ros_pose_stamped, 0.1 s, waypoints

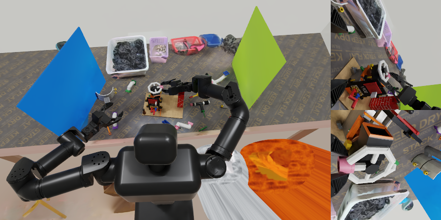R 598 -29 148, 41 73 -54, 69 14 71, 28. L 409 250 204, 78 -58 -23, -62 -75 -24, 77. Camera -167 -34 1178, 49 0 -87, -3 -100 -1
right_pose: {position: {x: 0.5975, y: -0.0290, z: 0.1475}, orientation: {x: -0.449, y: -0.755, z: -0.478, w: 0.013}}
right_gripper: {position: 0.0284}
left_pose: {position: {x: 0.4088, y: 0.2500, z: 0.2038}, orientation: {x: 0.709, y: -0.337, z: 0.608, w: 0.118}}
left_gripper: {position: 0.0769}

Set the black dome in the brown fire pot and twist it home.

right_pose: {position: {x: 0.5959, y: -0.0315, z: 0.1478}, orientation: {x: -0.466, y: -0.746, z: -0.475, w: 0.001}}
right_gripper: {position: 0.0000}
left_pose: {position: {x: 0.4088, y: 0.2498, z: 0.2037}, orientation: {x: 0.710, y: -0.336, z: 0.607, w: 0.117}}
